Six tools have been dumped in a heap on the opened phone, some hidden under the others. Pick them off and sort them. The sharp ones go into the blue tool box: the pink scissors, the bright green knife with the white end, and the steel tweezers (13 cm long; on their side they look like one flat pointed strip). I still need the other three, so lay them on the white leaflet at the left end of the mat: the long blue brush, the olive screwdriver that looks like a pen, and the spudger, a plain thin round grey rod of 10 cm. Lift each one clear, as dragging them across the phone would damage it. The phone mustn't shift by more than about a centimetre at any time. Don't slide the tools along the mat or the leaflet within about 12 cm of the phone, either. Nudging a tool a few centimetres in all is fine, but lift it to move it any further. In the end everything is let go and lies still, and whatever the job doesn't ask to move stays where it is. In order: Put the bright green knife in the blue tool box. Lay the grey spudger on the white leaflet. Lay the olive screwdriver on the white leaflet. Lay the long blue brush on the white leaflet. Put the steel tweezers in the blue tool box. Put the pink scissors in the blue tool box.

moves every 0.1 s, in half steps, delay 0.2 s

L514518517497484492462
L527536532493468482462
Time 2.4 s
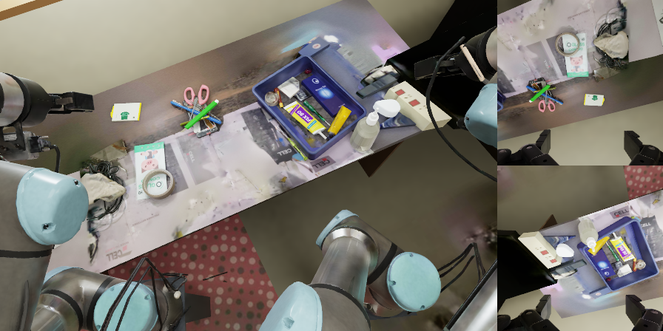C566 R592633359497588548400502491087 L410634339497587549400501491087

L549564559487444470462
L564586577484424462490
L579604594481408456479
L587616602480396452494
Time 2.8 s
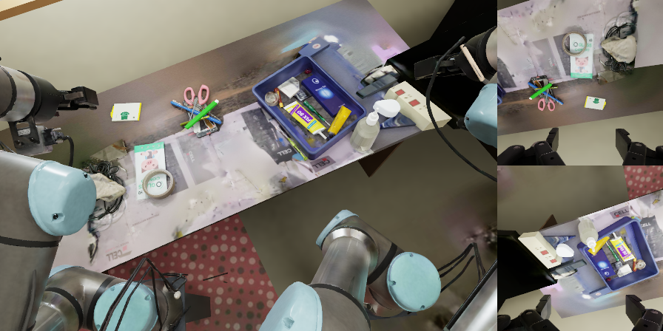C566 R592633359497588548400502491087 L413638344497589545403509475055

L593622608478388454500
L596626611477384455500
L597628612476382456500
L599626614476380459500
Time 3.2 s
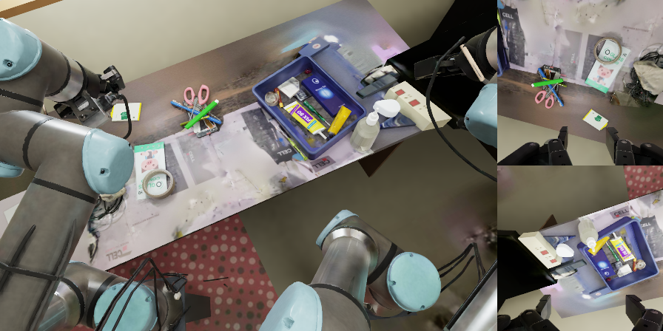C566 R592633359497588548400502491087 L425654358497594534431523431049

L599626614477380463500
L597626615476378468500
L597628615476376471500
L596630614474376475500
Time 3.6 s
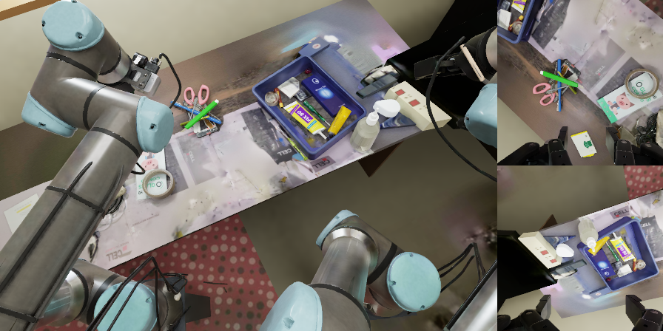C566 R592633359497588548400502491087 L437669372498597523477522405049

L590634608474376478500
L584638602476378482500
L574638590477384486500
L563636579477392489500
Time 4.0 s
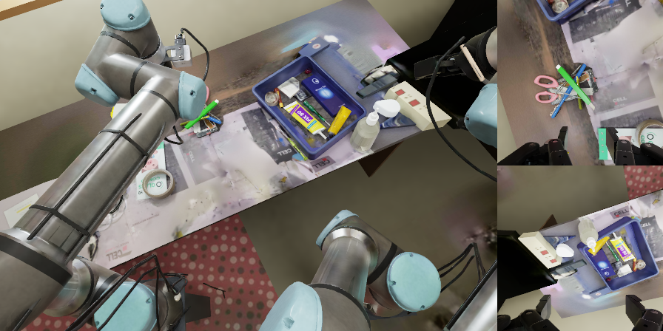C566 R592633359497588548400502491087 L446683383499599513523513404049

L550628563480406492500
L539618552483420495500
L527602538489444497500
L519588530493464499500
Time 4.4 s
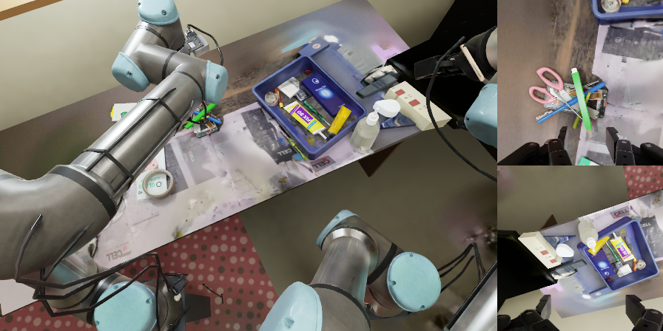C566 R592633359497588548400502491087 L454699392500600503562503422049

L512562520496480499500
L507540513497490500500
L504522507
L501512504
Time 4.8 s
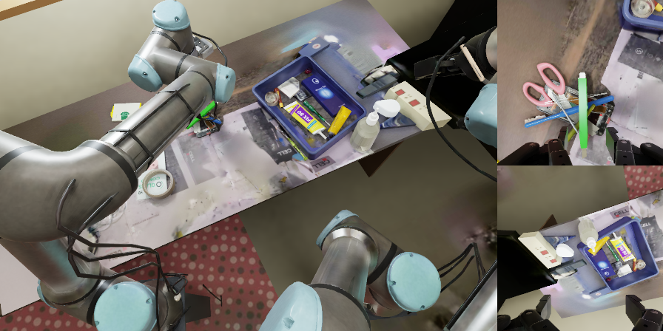C566 R592633359497588548400502491087 L456709396500600500573500432049

L500504503
L500502503
hold
hold
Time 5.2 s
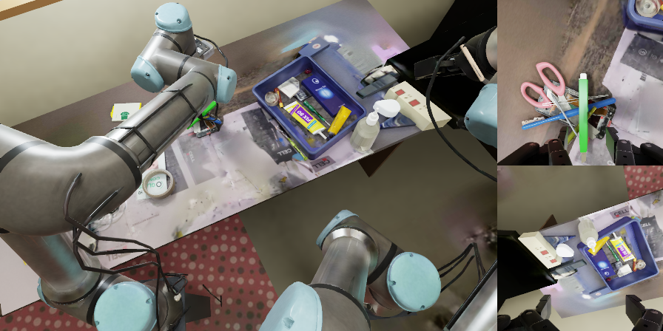C566 R592633359497588548400502491087 L456710396500600500574500433049

hold
L509520511500500500478
L517540520499498501478
L527564532499498501478
L536582541497498503490
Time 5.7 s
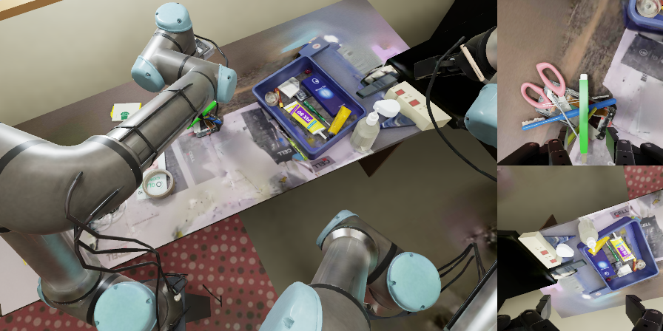C566 R592633359497588548400502491087 L456712397500600499574500433041

L534588539497500503495
L530590535
L523582525
L514574517
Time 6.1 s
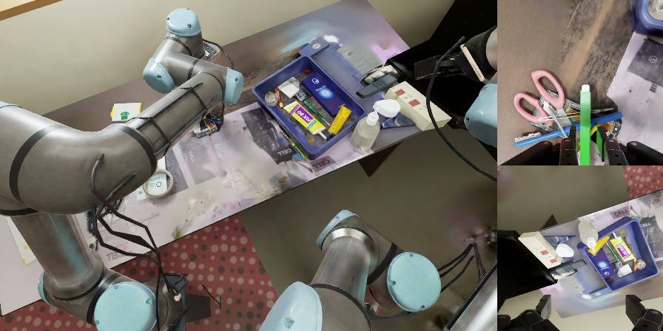C566 R592633359497588548400502491087 L460721401499600498574500433027

L509560508
L504548504
L503536500
L501524499
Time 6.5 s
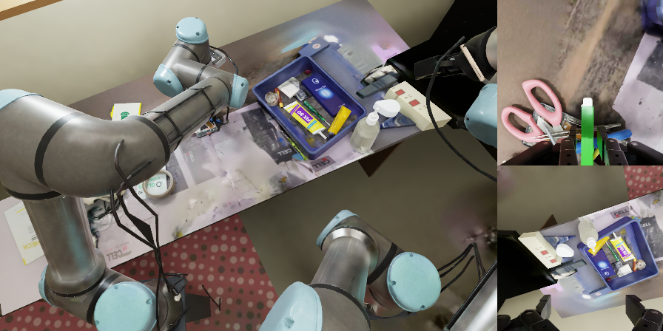C566 R592633359497588548400502491087 L462730404499600498574500433028

L501516499
L500510497
L500506497499500501471
L500504497499500501471
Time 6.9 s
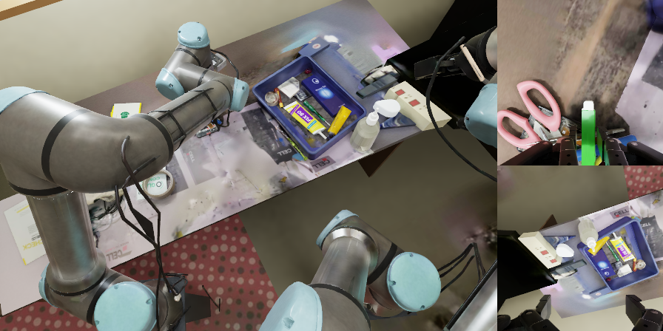C566 R592633359497588548400502491087 L462732404499600498574500433028

L500502497499500501471
hold
L501500499499500501483
L501500499500500500483
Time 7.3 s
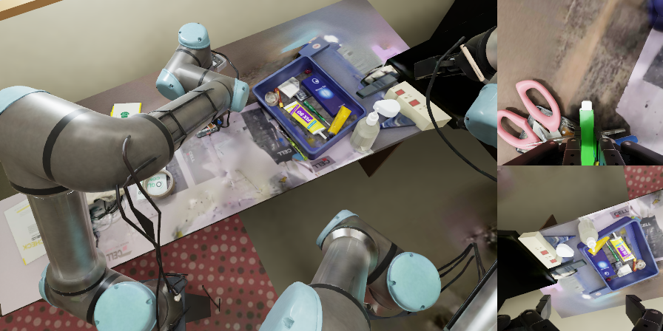C566 R592633359497588548400502491087 L461732404498600498574500433017

L501500499500500500483
hold
hold
hold
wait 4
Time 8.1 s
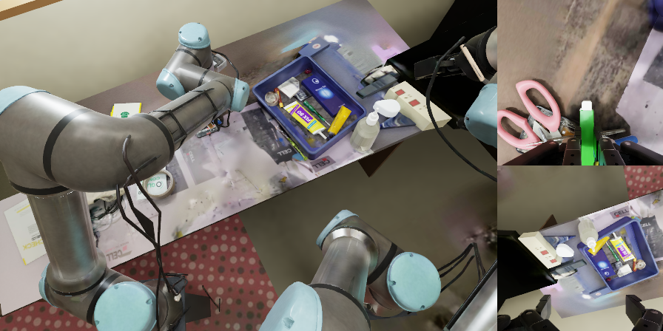C566 R592633359497588548400502491087 L462732404498600498575500433017

hold
hold
hold
hold
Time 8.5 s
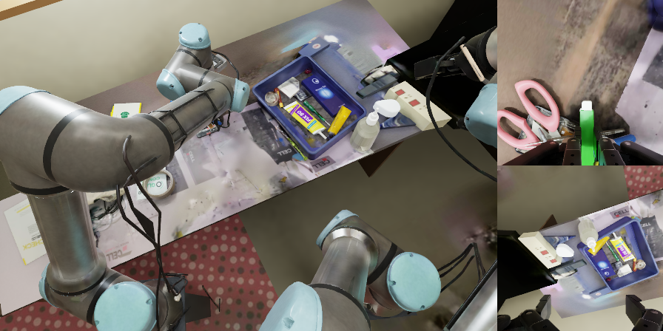C566 R592633359497588548400502491087 L462732403498600498574500433017

hold
L501496499
L504492496
L504476496
L504460496
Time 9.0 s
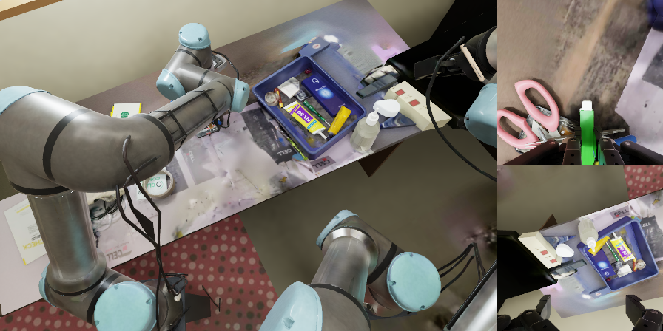C566 R592633359497588548400502491087 L462732403498600498574500433017

L504430496
L504406499
L514394494
L521390487
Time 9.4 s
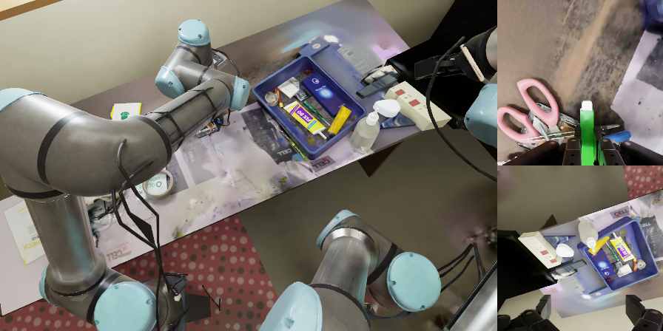C566 R592633359497588548400502491087 L462727402498600498574500433017

L530406481
L535422476
L530448481
L521468487
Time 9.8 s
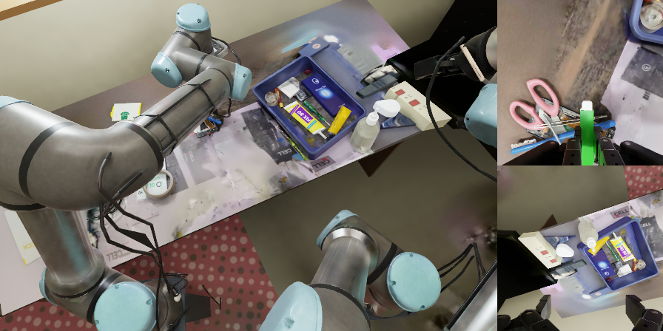C566 R592633359497588548400502491087 L465714401498600498574500433017

L513482493
L508490497
L504494499
hold
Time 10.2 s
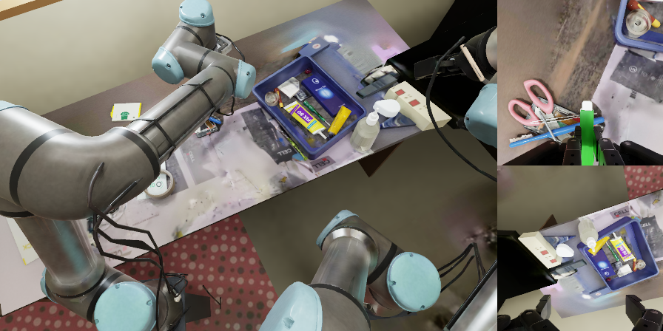C566 R592633359497588548400502491087 L467711399498600498574500433016

hold
hold
hold
hold
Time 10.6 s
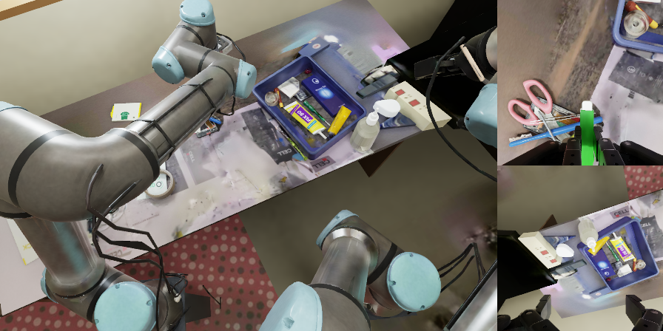C566 R592633359497588548400502491087 L468710399498600498574500433016

L528502505500516500490
L558502509500532497490
L605502513501558496490
L642504516501578496490
L677504520503598494490
L700504522506610494490
L715504523506620494490
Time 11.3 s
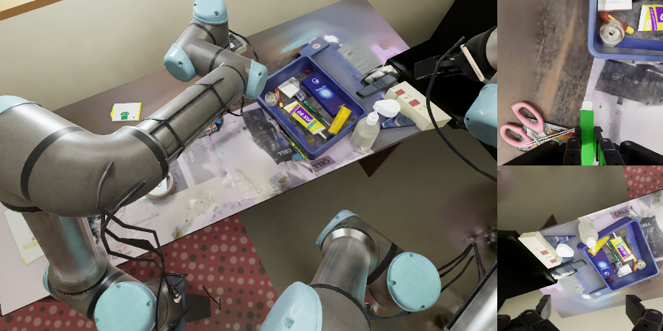C566 R592633359497588548400502491087 L481710401499600499555499417017

L724504523507624496490
L728504525507626496490
L729504523508626497490
L729504523508628497490
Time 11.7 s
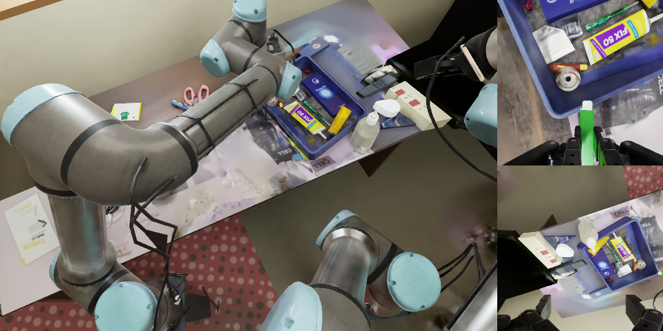C566 R592633359497588548400502491087 L510710404502600502502502400017

L729506523510628498490
L722512522510624498490
L715518521511620500490
L684548518508598500490
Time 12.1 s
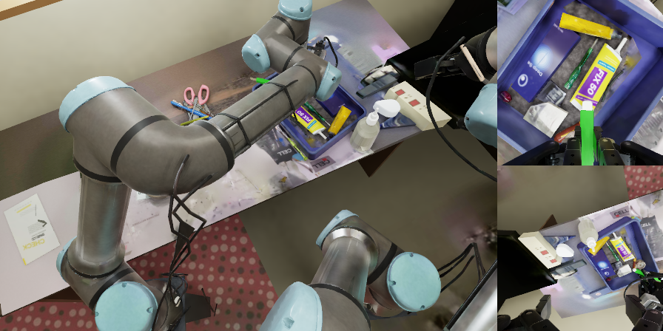C566 R592633359497588548400502491087 L534710407505600504457505410017

L654574514507576501490
L609598509504548501490
L572612506503528500490
L541608504501514501490
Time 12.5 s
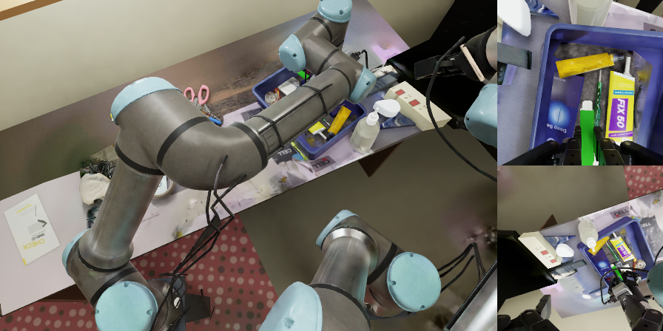C566 R592633359497588548400502491087 L556715409506600505426508434017

L523600503500508500490
L510582501
L503568500
L501546499
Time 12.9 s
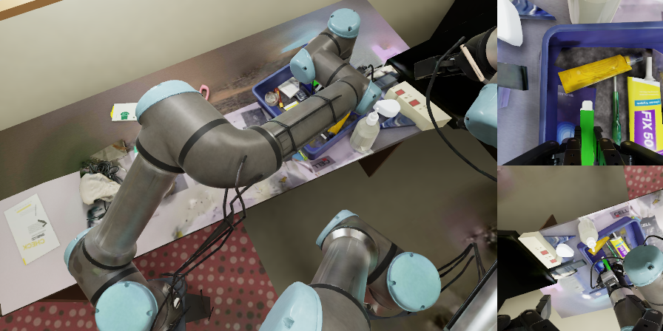C566 R592633359497588548400502491087 L561727410507600505422509438017

L500532497
L499520499500500500514
L499514499500500500511
L499512499500500500511
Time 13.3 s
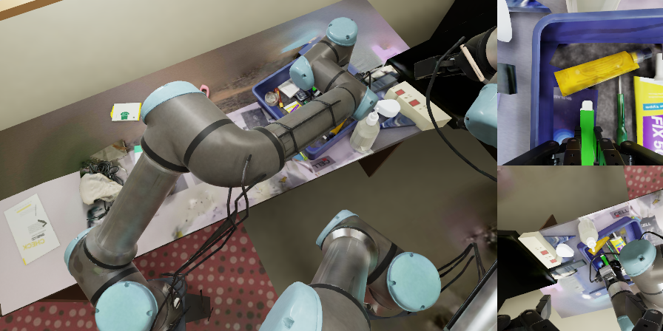C566 R592633359497588548400502491087 L561732410507600505421509439017

L499510499500500500511
L499508499
L499508499
L499506499
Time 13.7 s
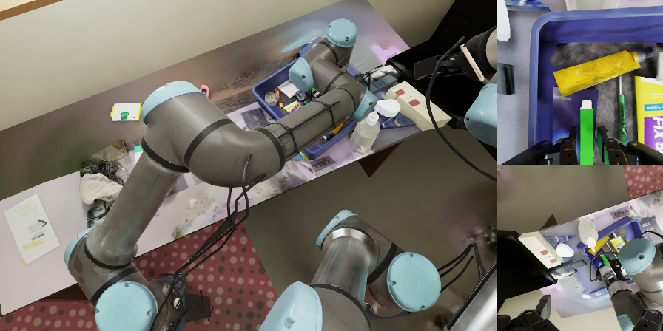C566 R592633359497588548400502491087 L561732410507600505421509439027

L499506499
L499506499
L499506499
L500504500
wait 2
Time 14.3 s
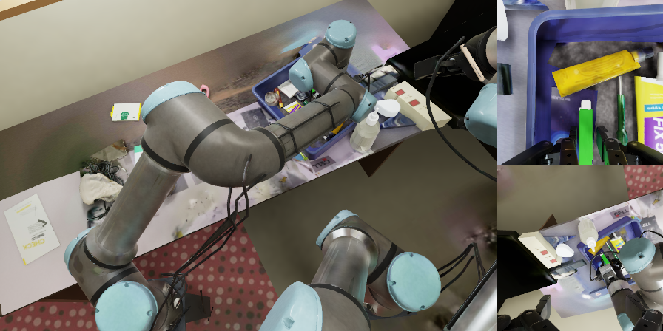C566 R592633359497588548400502491087 L561733410507600505421509439027

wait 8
L499480499
L499458499
L490422499499504501500
L480388497499508501500
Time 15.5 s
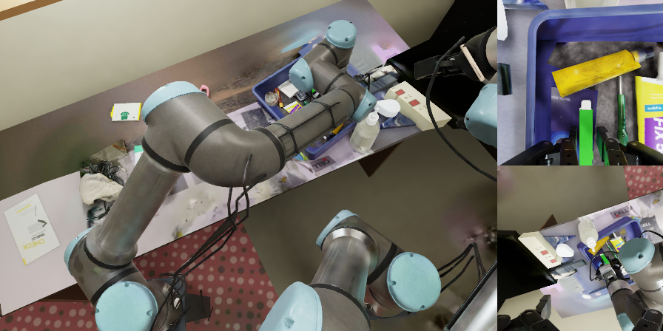C566 R592633359497588548400502491087 L561732410507600505421508439027

L435378495494518503500
L391380491493528504500
L347408487490536504500
L313440482489540506500
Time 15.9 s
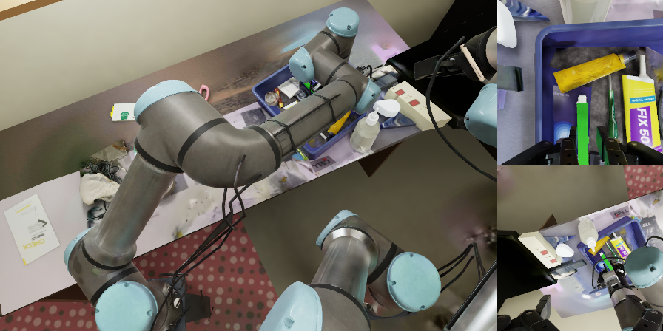C566 R592633359497588548400502491087 L555719409506600503417506444027

L292466481487544504500
L282482479487544504500
L276490477486544503500
L273494477486544503500
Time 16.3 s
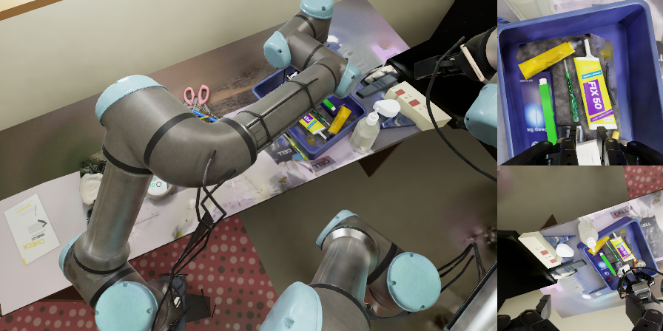C566 R592633359497588548400502491087 L534713408504600498410502457027

L273496477486544503500
L273496477484546502500
L273496477486546500500
L273498477484546499500
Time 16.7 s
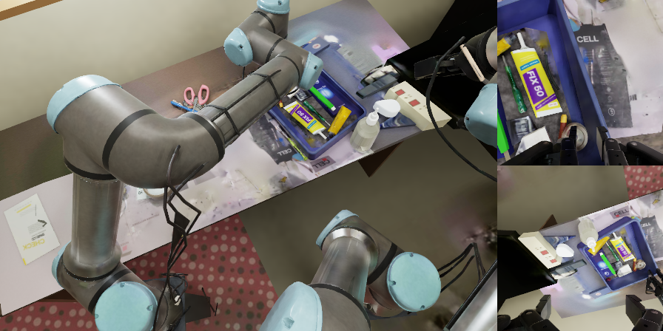C566 R592633359497588548400502491087 L504713405501600490403499477027

L282498477484544499500
L290498477484542499500
L307502479487538499500
L323506480487534499500
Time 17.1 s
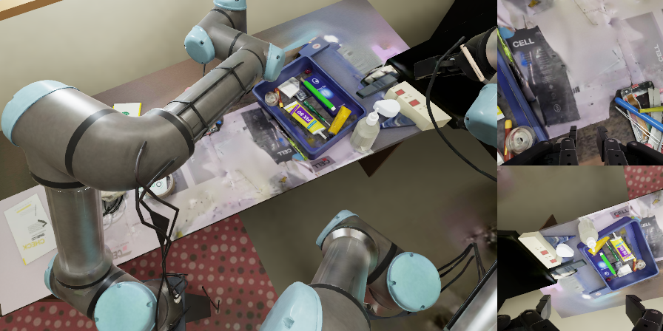C566 R592633359497588548400502491087 L478713402499599484400498496027

L346512483490530499500
L363516486490526499500
L387520487493520499500
L407522490494516497500
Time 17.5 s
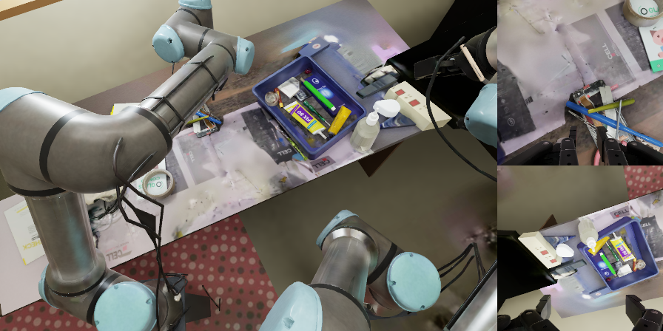C566 R592633359497588548400502491087 L458714401497598479400499509027

L435518492496510499500
L458512495
L476508499
L487504499
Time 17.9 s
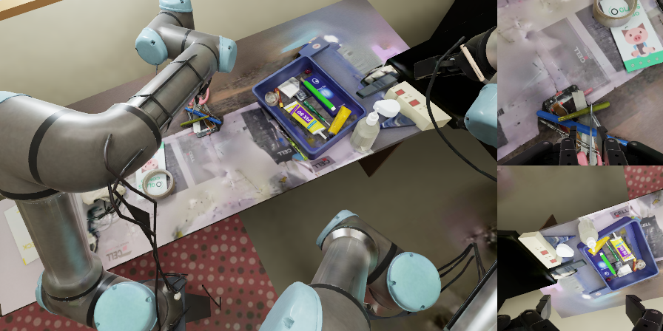C566 R592633359497588548400502491087 L450716400497597477401500514027

L493504499
L496502499
hold
hold
